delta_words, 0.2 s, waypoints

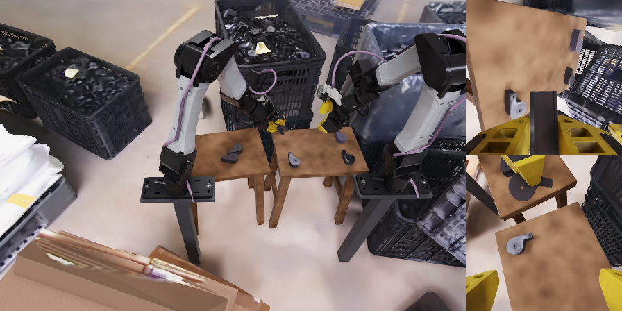R 297 769 784, -67 73 10, 25 9 96, 84. L 158 808 794, 75 66 5, 65 -75 15, 19. Camera 1332, 0 78 63, 100 0 0

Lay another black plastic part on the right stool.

R left 20 up 7 away 6 tipaway 2 ccw 5 tipleft 5 open 1 L right 26 up 6 away 5 tipaway 3 cw 3 tipright 7 close 13
